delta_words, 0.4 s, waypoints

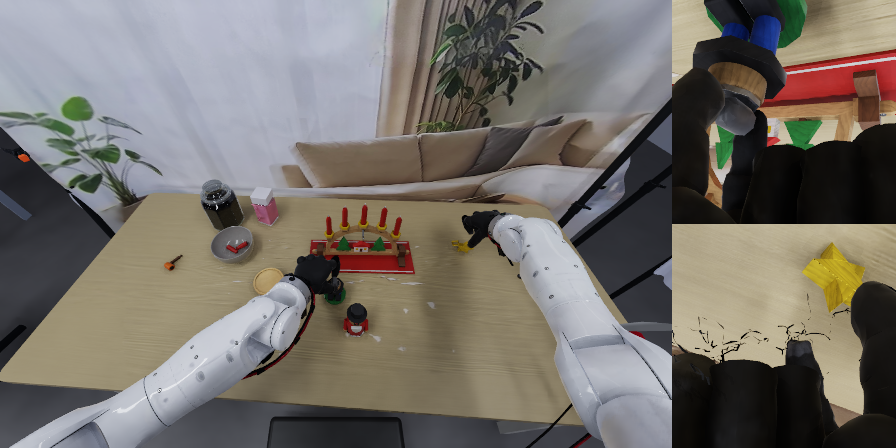R 426 637 517, -28 95 10, -31 1 -95, 37, tips 5 -124 206, 16 -164 197, -4 -128 129, 4 -129 100, 23 -132 101. L -10 619 356, 64 77 2, -2 -1 100, 20, tips -11 146 193, -1 166 184, -21 138 96, -6 135 87, 11 128 81. Camera 708, -1 74 68, 100 1 0

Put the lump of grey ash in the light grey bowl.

R right 0 close 1t500500500i500500500 L right 1 down 14 near 2 tipaway 0 close 20t500500500i500500500l500500500
